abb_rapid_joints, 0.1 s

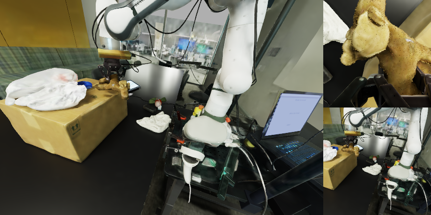R joints -4 12 12 -114 -5 127 58, 586 79 354, -1 -3 -100, 74 68 -3, 46. Camera 199 564 576, 16 -84 -52, -95 -27 15
MoveAbsJ [-4.4,11.9,12.4,-114.4,-4.9,127.1,57.8], vmax, fine, tool0;
g_MoveTo 45.8;

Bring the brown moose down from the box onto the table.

MoveAbsJ [-4.7,11.6,12.7,-113.0,-2.9,126.3,56.0], vmax, fine, tool0;
g_MoveTo 5.4;
